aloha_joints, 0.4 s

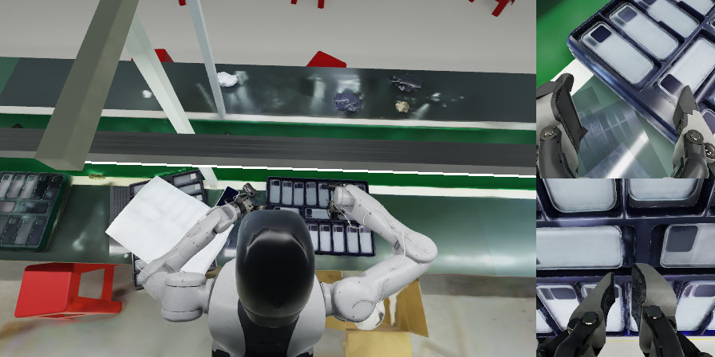R joints 3 -27 -20 -99 11 37 60, 376 -327 89, 0 -1 -100, -3 -100 1, 13. L joints 73 -52 -51 -111 51 -6 -29, 414 46 148, 55 -68 -49, -75 -66 7, 79. Camera 54 9 1323, 37 0 -93, 3 -100 1
[1.274, -0.902, -0.891, -1.931, 0.896, -0.113, -0.501, 0.66, 0.057, -0.472, -0.355, -1.722, 0.184, 0.649, 1.044, 0.11]

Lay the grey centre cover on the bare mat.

[1.274, -0.902, -0.891, -1.931, 0.896, -0.113, -0.501, 0.66, 0.053, -0.479, -0.352, -1.720, 0.187, 0.650, 1.040, 0.11]
